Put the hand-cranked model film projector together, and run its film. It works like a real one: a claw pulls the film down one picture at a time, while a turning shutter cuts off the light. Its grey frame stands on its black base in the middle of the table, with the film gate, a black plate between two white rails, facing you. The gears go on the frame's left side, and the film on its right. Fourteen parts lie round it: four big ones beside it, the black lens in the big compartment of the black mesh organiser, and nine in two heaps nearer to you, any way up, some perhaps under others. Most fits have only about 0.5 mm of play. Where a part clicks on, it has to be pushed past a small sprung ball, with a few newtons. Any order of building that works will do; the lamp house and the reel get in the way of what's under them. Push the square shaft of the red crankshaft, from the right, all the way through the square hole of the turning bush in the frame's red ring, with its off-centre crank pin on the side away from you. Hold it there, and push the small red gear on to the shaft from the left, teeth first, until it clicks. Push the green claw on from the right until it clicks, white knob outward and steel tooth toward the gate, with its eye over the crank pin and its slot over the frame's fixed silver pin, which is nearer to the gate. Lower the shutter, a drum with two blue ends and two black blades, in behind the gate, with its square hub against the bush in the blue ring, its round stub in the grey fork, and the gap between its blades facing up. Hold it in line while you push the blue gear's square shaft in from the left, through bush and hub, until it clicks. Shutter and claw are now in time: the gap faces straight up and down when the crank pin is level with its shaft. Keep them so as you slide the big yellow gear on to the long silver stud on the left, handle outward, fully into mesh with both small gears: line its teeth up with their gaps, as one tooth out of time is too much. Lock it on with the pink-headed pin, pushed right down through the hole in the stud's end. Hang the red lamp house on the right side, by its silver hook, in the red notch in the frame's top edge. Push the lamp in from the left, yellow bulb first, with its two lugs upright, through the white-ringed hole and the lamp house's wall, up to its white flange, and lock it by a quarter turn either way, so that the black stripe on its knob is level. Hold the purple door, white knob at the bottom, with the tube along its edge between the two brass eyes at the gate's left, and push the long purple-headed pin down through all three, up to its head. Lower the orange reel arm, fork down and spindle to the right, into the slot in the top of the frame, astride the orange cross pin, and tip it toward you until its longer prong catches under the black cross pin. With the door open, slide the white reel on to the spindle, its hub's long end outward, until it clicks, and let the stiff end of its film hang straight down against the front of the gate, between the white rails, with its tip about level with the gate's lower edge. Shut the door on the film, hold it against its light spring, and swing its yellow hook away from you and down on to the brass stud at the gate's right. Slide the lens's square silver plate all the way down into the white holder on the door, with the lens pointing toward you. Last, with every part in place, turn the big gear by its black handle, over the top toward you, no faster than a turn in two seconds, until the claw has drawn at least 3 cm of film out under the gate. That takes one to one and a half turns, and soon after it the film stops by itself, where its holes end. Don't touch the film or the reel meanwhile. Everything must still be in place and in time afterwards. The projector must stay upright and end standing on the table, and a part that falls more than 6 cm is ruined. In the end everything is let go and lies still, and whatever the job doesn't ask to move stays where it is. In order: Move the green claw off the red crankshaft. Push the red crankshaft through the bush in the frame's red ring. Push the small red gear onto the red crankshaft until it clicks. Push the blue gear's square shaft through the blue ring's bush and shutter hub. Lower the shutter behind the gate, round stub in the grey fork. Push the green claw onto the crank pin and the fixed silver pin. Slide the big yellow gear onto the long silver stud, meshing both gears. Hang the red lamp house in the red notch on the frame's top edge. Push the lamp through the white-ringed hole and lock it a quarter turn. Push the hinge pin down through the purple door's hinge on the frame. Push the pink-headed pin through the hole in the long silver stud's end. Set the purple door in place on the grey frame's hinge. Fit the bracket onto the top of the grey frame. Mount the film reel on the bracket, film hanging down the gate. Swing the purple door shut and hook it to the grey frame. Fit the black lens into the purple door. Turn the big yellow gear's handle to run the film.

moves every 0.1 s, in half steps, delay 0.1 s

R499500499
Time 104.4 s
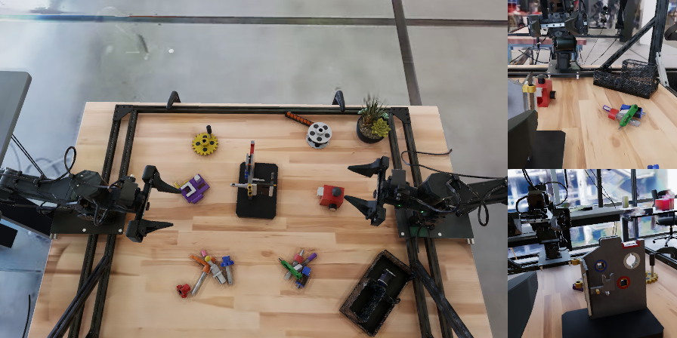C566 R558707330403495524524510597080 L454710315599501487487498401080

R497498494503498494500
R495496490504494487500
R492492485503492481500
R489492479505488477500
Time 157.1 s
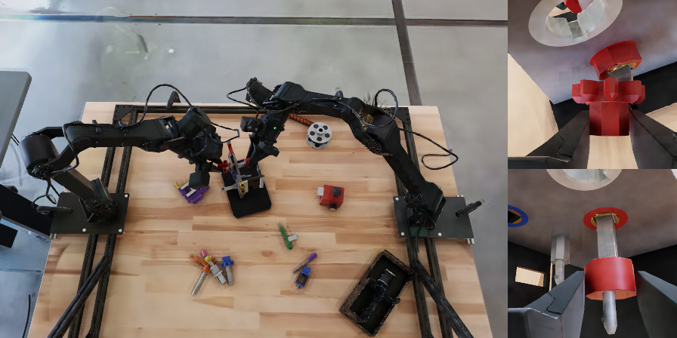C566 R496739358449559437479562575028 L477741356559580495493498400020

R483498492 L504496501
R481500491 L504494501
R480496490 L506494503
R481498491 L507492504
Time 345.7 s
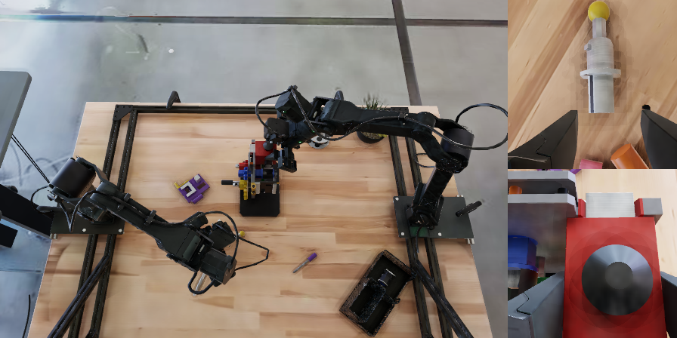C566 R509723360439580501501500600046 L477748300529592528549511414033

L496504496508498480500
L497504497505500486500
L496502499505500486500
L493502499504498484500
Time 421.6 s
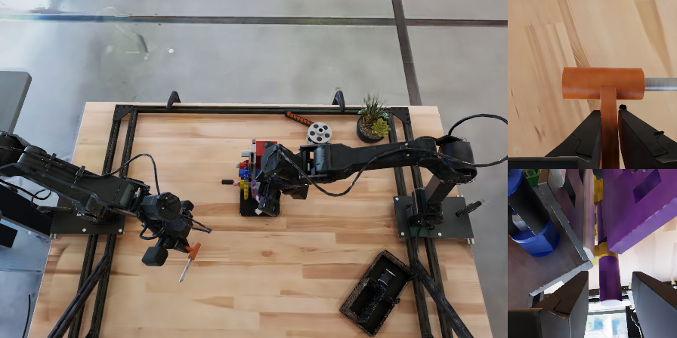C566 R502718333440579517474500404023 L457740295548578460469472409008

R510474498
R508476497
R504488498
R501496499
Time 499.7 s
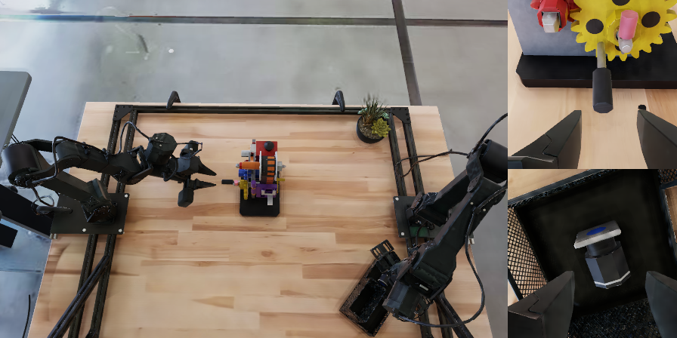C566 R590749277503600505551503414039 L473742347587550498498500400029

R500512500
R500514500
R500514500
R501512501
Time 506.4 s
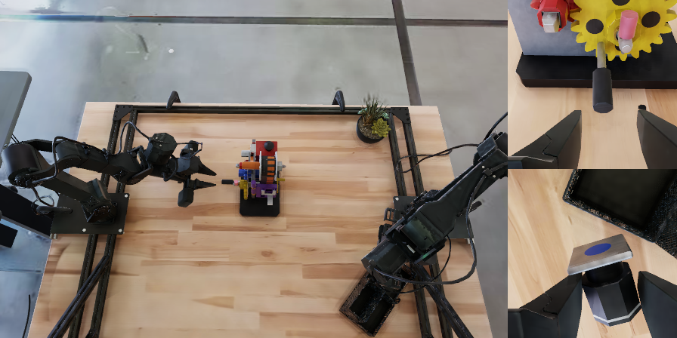C566 R578723289502600502472503404030 L473742347587550498498500400029

R476500497500540500490
R473506491499542501490
R473510488499540501490
R475510488499540501490
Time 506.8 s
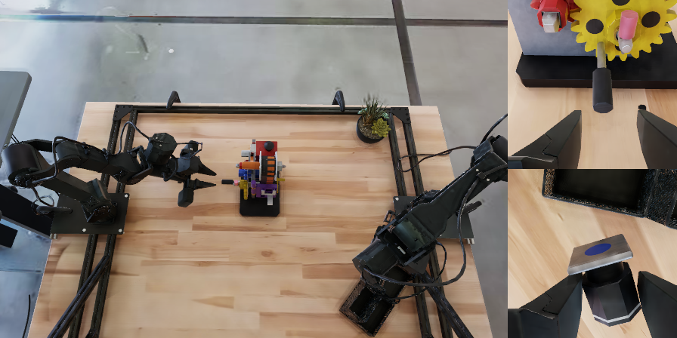C566 R574724288501600502449502414030 L473742347587550498498500400029

R486508492500524500490
R483508492499526499490
R478510491499532499490
R483508492500524500490
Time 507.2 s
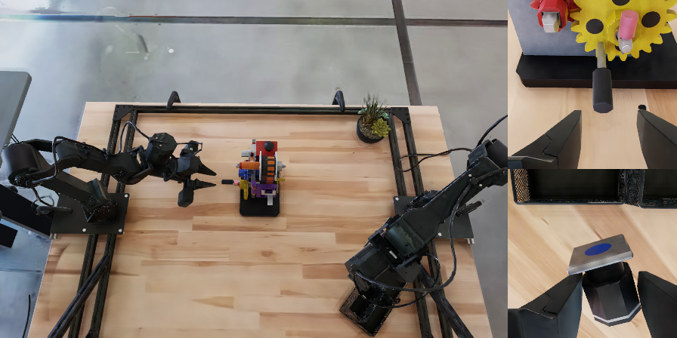C566 R570726286501600501432502426030 L473742347587550498498500400029

R484508491500524500490
R478510491499530501490
R484510494500526500490
R483510495500526500490
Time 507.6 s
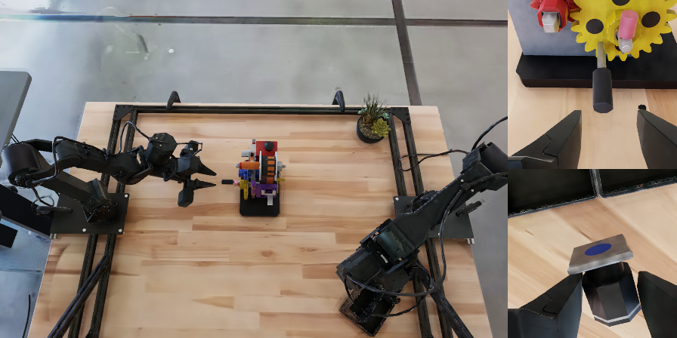C566 R566728284501600500417501444030 L473742347587550498498500400029

R480512492499530499490
R484508494499524499490
R481510494499526501490
R480512492499530501490
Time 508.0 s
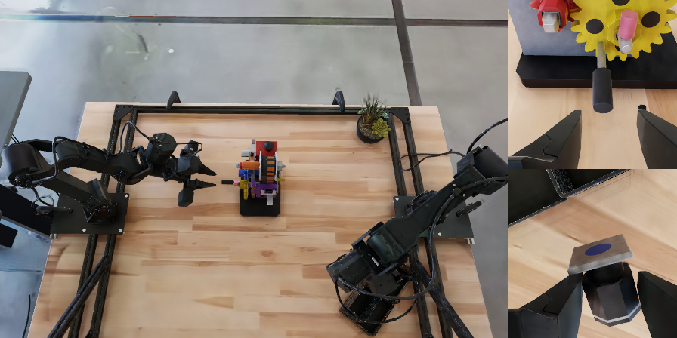C566 R563730283501600500410501457030 L473742347587550498498500400029

R486512495499526499490
R484510494499526499490
R479512494500530500490
R483510495500524500490
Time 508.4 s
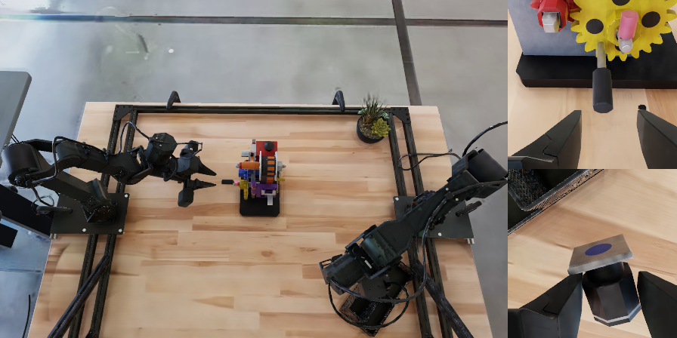C566 R560732281500600499403500474030 L473742347587550498498500400029

R483512495499526499490
R480514492499530499490
R483510495500526500490
R484510494500526500490
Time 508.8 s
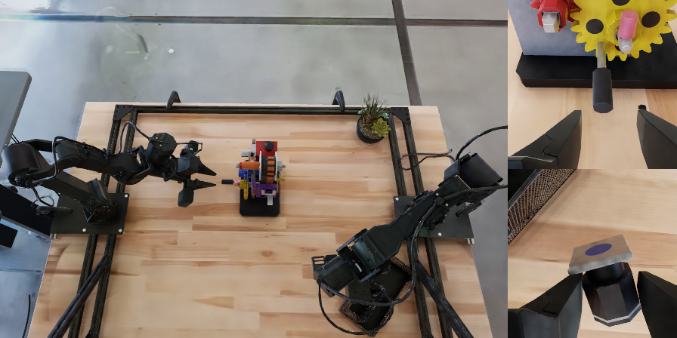C566 R556734280500600499400500494030 L473742347587550498498500400029

R480514492497530500490
R483512495497524500490
R484514496499526499490
R480514495499530499490
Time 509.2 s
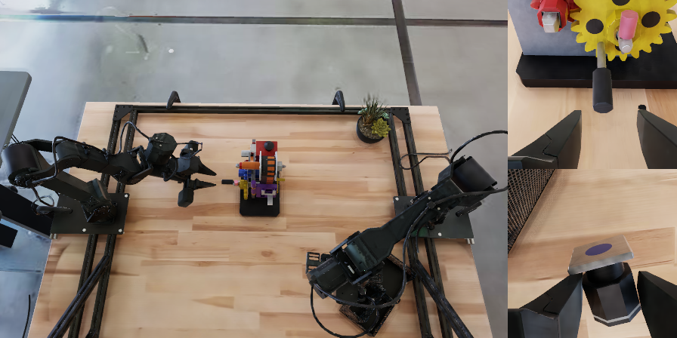C566 R553737279500600498401500512030 L473742347587550498498500400029

R484512496500526500490
R484514496500526500490
R480516495499528499490
R483514495497524500490
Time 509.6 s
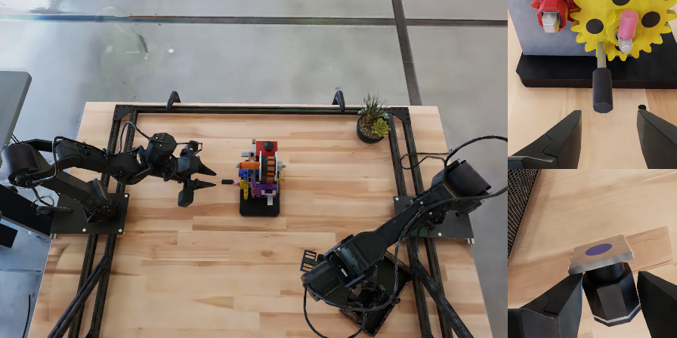C566 R549740278500600498406500533030 L473742347587550498498500400029

R484514496497526500490
R480516495499530499490
R484514496499526499490
R484514496499526499490
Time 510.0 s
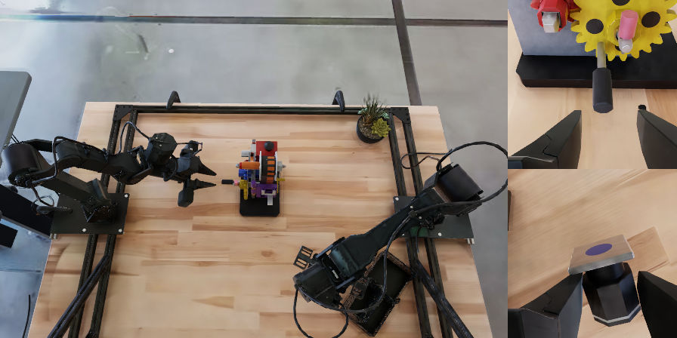C566 R545743277499600497414500551030 L473742347587550498498500400029

R481518497499530499490
R484514496499524499490
R484514499497526500490
R483516498499526499490
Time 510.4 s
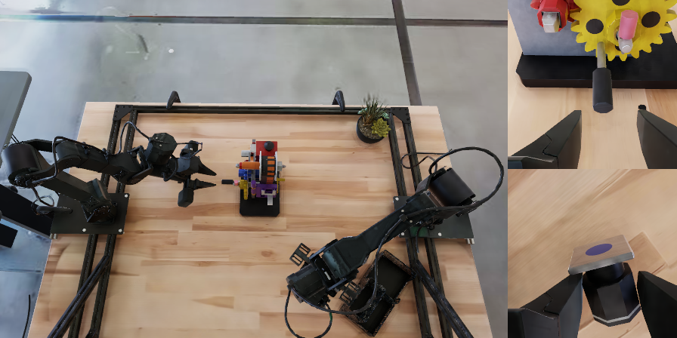C566 R543745277499600497423501563030 L473742347587550498498500400029

R484514496499526499490
R486514498499524499490
R486514498497522500490
R489516498499522499490
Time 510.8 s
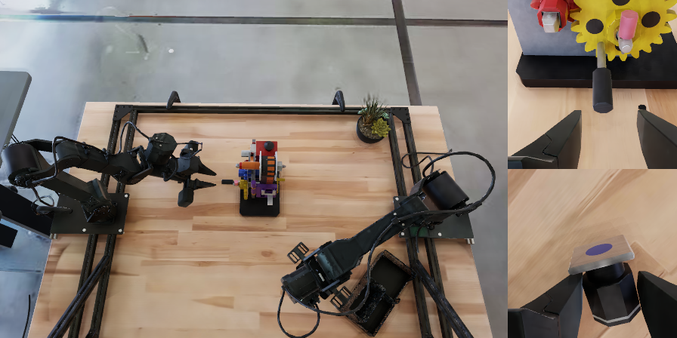C566 R540748276498600496434501575030 L473742347587550498498500400029

R490512499500518500490
R493512499500510500490
R496512499500506500490
R497512500500504500490
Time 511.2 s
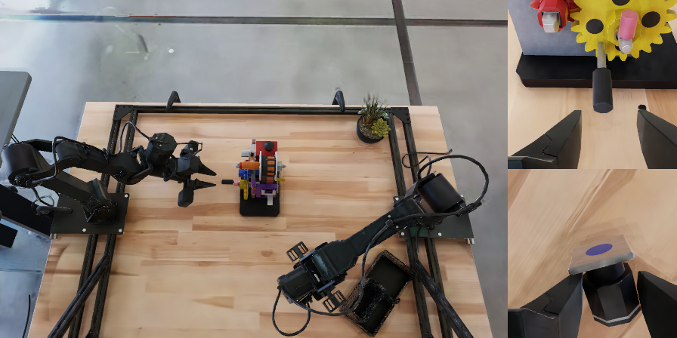C566 R538750276498600496443502582030 L473742347587550498498500400029

R497514500500504500490
R499512499500504500490
R499512501499504499490
R499510501
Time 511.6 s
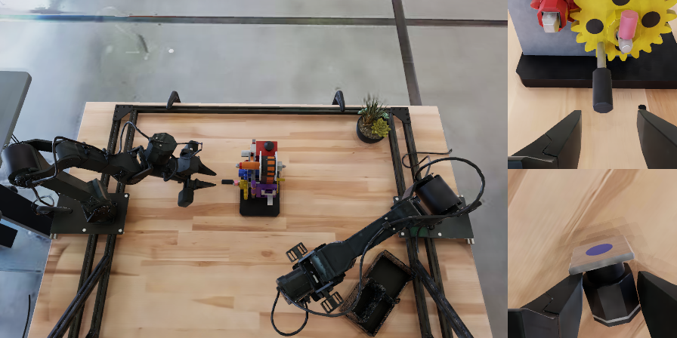C566 R537753275497600496446502584030 L473742347587550498498500400029

R499510501500502500490
R500510500
R500510500
R500510500
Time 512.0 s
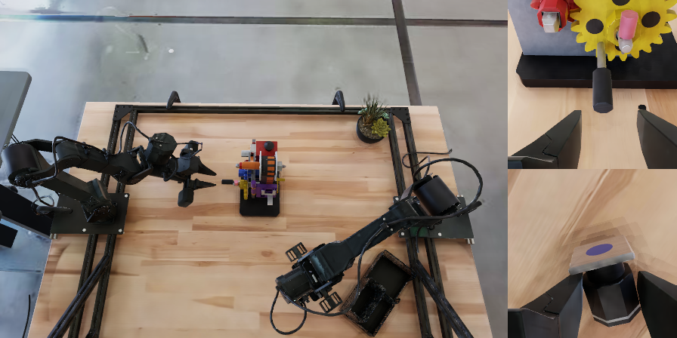C566 R537755276497600495446502584030 L473742347587550498498500400029

R501510501
R501512501
R500512500
R500510500
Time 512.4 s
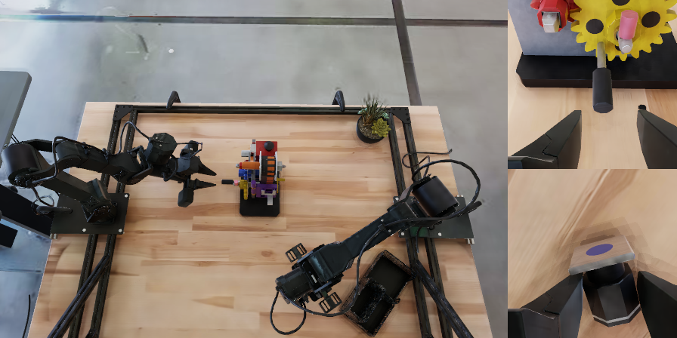C566 R537756276497600495446502584029 L473742347587550498498500400029

R501506501
hold
hold
hold
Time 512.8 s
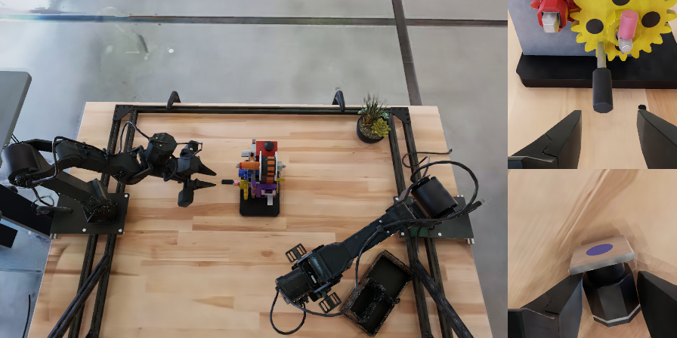C566 R537757276497600496446502584029 L473742347587550498498500400029

hold
R500500500500502500514
R500500500501502499513
R500500500500500500511
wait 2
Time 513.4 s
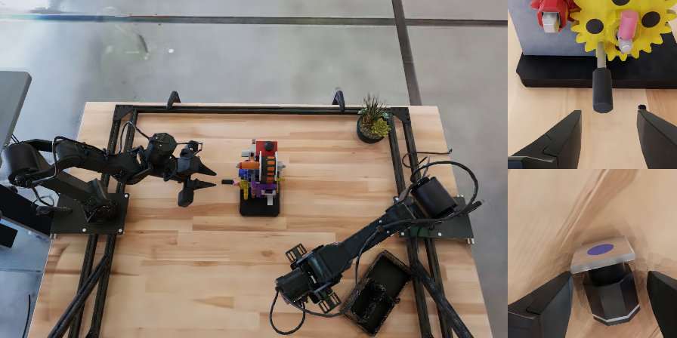C566 R537757276498600496447502585041 L473742347587550498498500400029

hold
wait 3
R500486500
R500476500
R500470500
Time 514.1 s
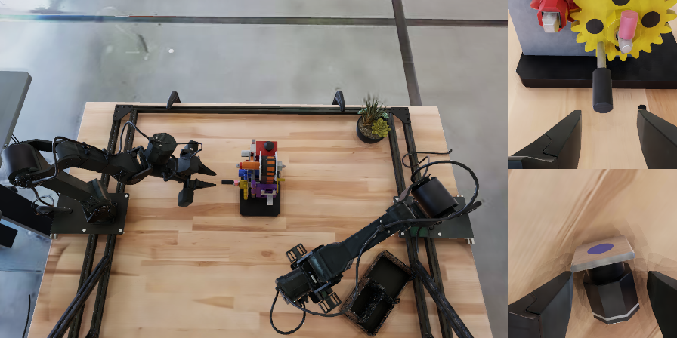C566 R537756276498600496447502585041 L473742347587550498498500400029

R500470503496500502500
R499470501
R493472502486498509500
R489474498475496518500
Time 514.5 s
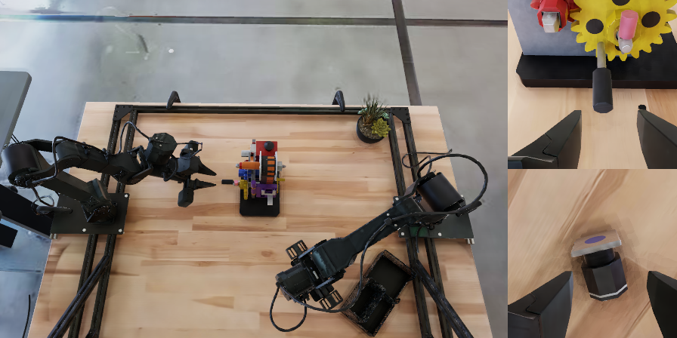C566 R537750276496600493447504585041 L473742347587550498498500400029

R484484499470494524500
R486492501470492527500
R492502503474492525500
R494504503476492524500
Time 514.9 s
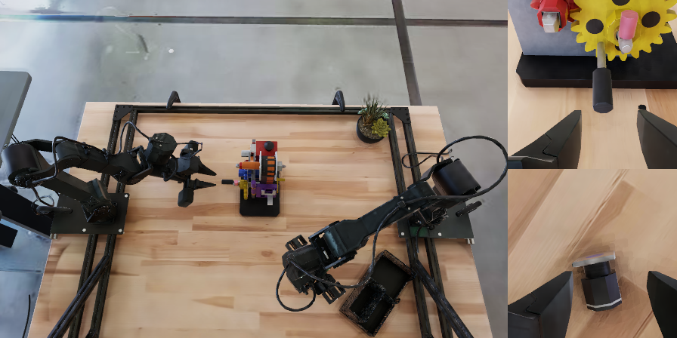C566 R534747276479593471442512581041 L473742347587550498498500400029

R499506504477490525500
R502506507477490528500
R507504510481490529500
R512502511481490529500
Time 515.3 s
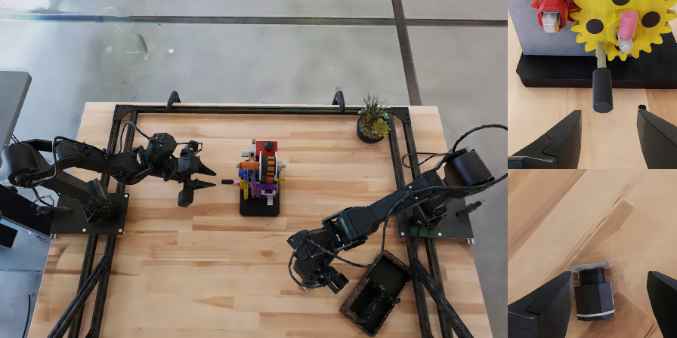C566 R534748277465582455435513575041 L473742347587550498498500400029

R517500511483490528500
R519498509485492525500
R514496508490494520500
R513498507492494517500
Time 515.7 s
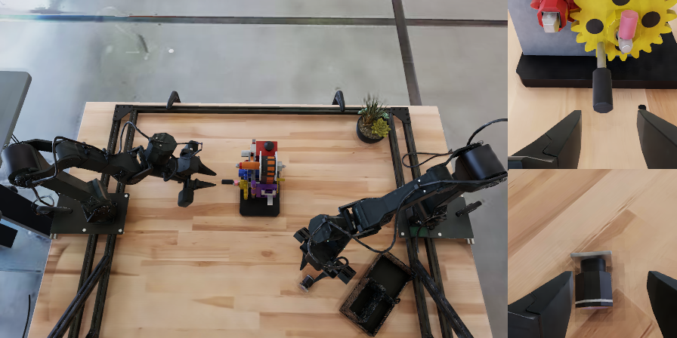C566 R537748279456571446430510570041 L473742347587550498498500400029

R513500507494494516500
R514502505495496514500
R512500505495496512500
R510504504496498507500
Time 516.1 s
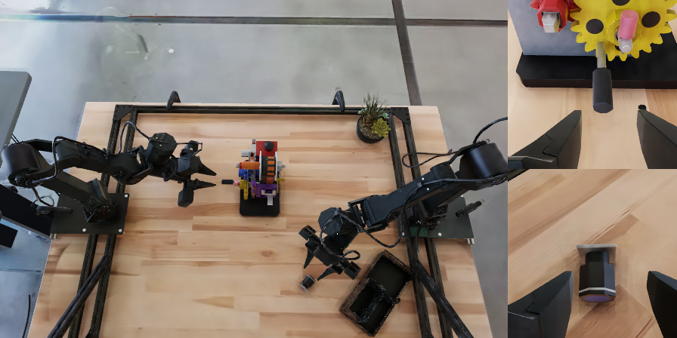C566 R539747280450564441426505568041 L473742347587550498498500400029

R506508503499498504500
R506510503500498503500
R504508501499498504500
R506510503
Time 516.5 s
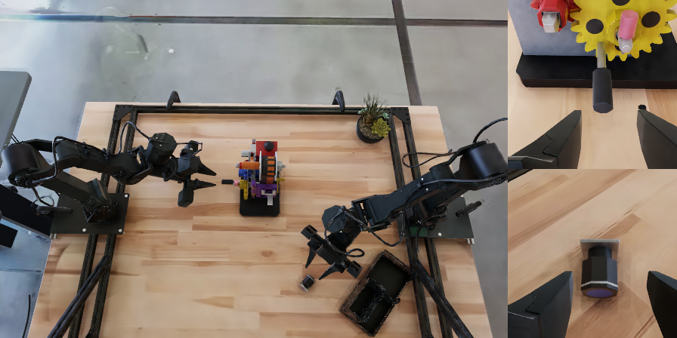C566 R540748281449561439425503566041 L473742347587550498498500400029

R504508501499498504500
R507510501
R507508501499498504500
R507510501
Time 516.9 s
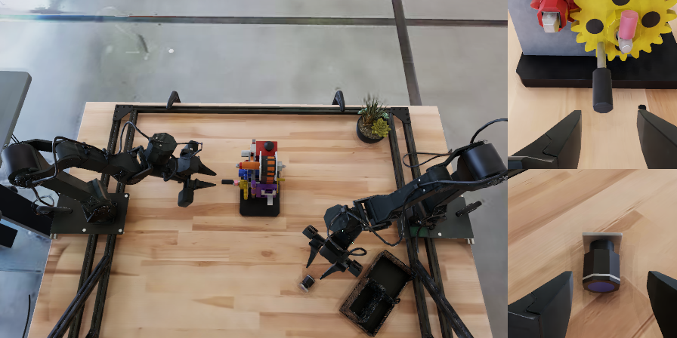C566 R541750281448559438425502566041 L473742347587550498498500400029

R507510501497500503500
R504510501499500504500
R504508501
hold
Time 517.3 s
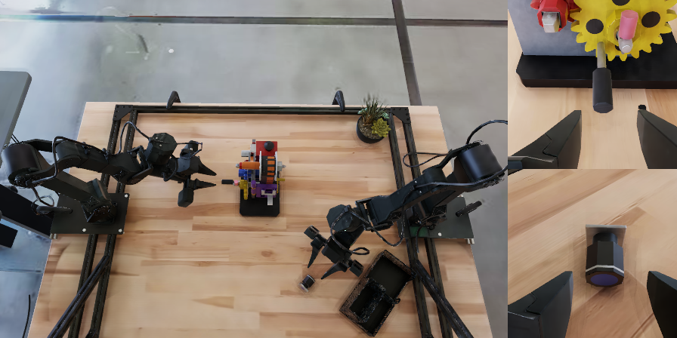C566 R542751281446557438424500565041 L473742347587550498498500400029

hold
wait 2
R497508494
R493512490500504500500
R490510488
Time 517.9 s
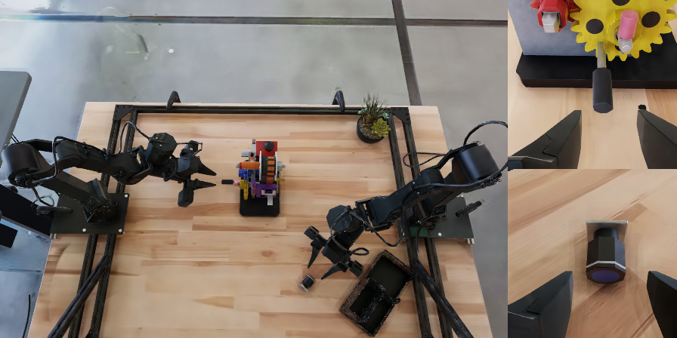C566 R542752281447557438424500565041 L473742347587550498498500400029

R488508489500506500500
R493506493
R493506493
R491506492
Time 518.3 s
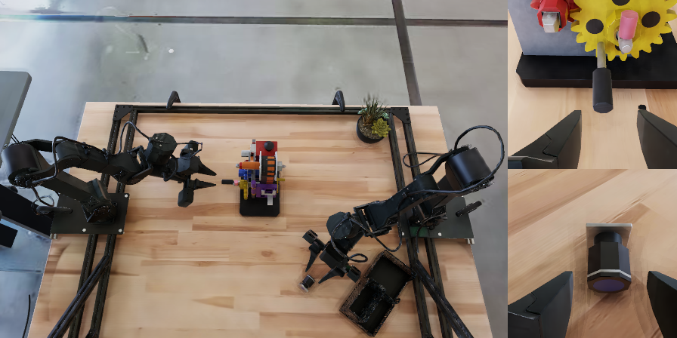C566 R540754279445557440426500567041 L473742347587550498498500400029

R491506492
R493504493500502500500
R493504493
R494506495500504500500
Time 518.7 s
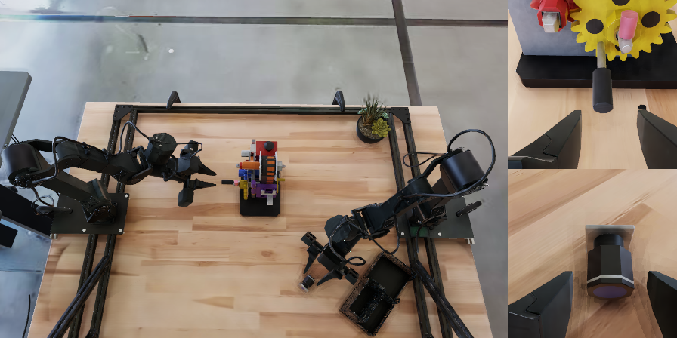C566 R539755277444558440426500568041 L473742347587550498498500400029

R494506495
R493506496
R494502497
R496502496
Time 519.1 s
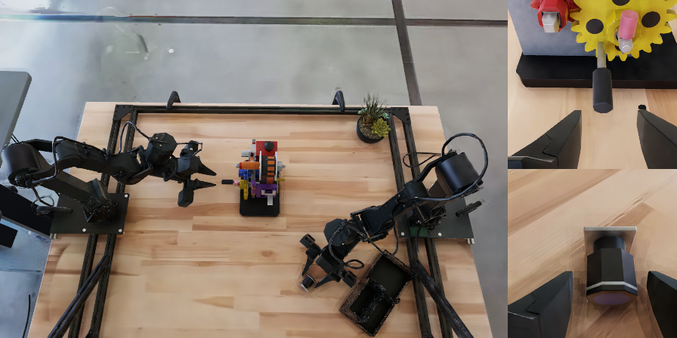C566 R538757276444558441427499569041 L473742347587550498498500400029

R494502495
R493504493
R493506493
R493504493
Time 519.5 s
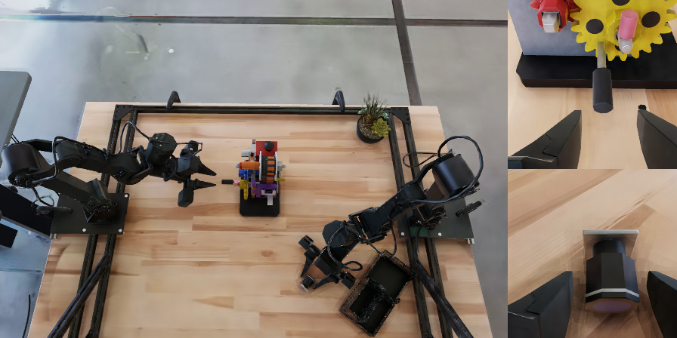C566 R537758275444558441427499569041 L473742347587550498498500400029

R494504495
R494502497
hold
hold
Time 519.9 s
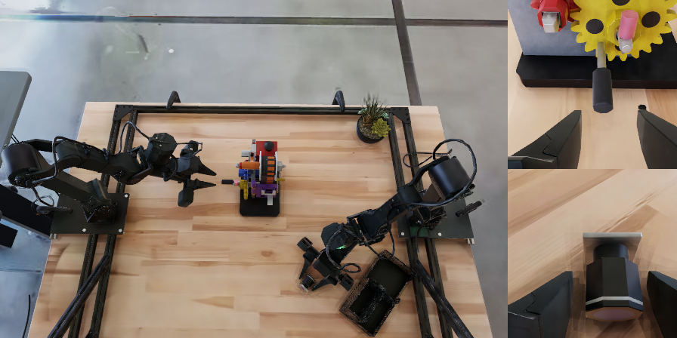C566 R536758274444558441427499569041 L473742347587550498498500400029

hold
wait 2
R500498500500500500460
R500498500499500501460
R500500500500500500471
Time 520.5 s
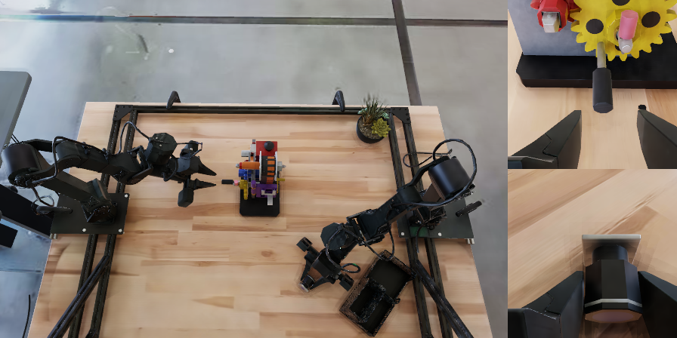C566 R536758274443557441427499569026 L473742347587550498498500400029

R503502500500500500475
R500500500500500500475
R500500500500500500475
hold
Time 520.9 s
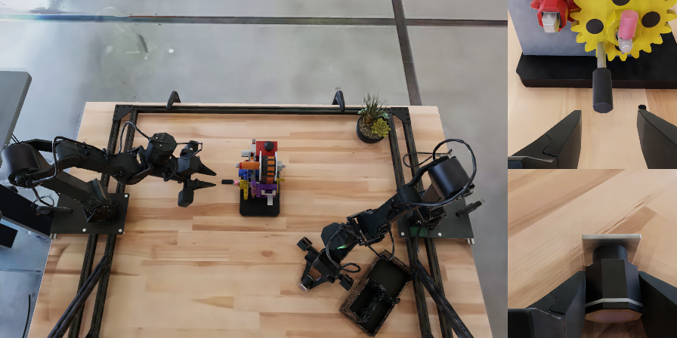C566 R536758275443557441428500569026 L473742347587550498498500400029

hold
R500488500
R501476501
R500470500
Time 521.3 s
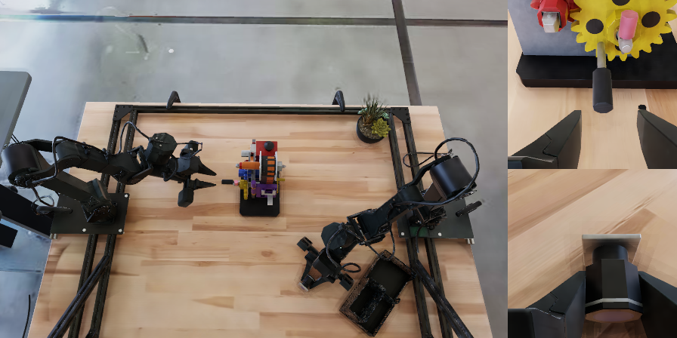C566 R536757275443557441428499569026 L473742347587550498498500400029

R500470500
R500470500
R500470500
R501470501
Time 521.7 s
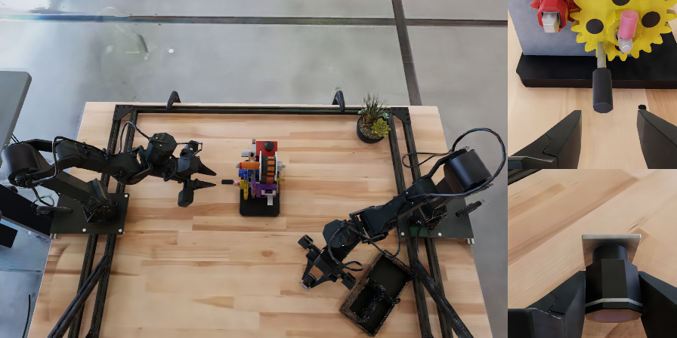C566 R536750275443557441428499569026 L473742347587550498498500400029

R500468500
R501476499
R501488499
hold
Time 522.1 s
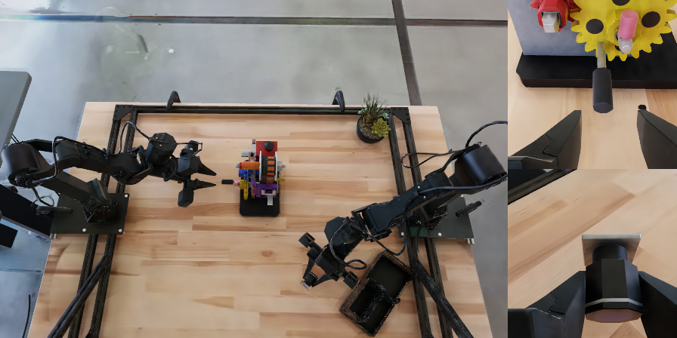C566 R536746275443557441428499569026 L473742347587550498498500400029

hold
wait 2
R497498500500504500490
R490498505499510499490
R481498509497518497490
